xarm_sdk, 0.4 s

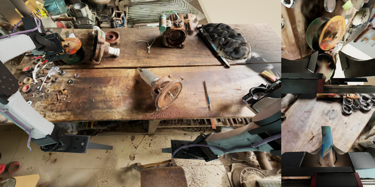R 260 -638 41, 54 -64 -55, -76 -64 1, 29. L 516 420 119, 61 25 -75, 70 29 66, 77. Camera -18 -68 613, 44 4 -89, 5 -100 -2
right.set_servo_cartesian([260.4, -637.7, 40.8, 179.4, -56.8, -49.4])
right.set_gripper_position(287)
left.set_servo_cartesian([515.9, 420.1, 119.5, 139.0, 0.0, 112.7])
left.set_gripper_position(747)

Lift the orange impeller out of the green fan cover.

right.set_servo_cartesian([259.2, -635.3, 43.0, 179.4, -56.8, -49.4])
right.set_gripper_position(608)
left.set_servo_cartesian([514.9, 419.8, 90.7, 139.0, 0.0, 112.7])
left.set_gripper_position(469)
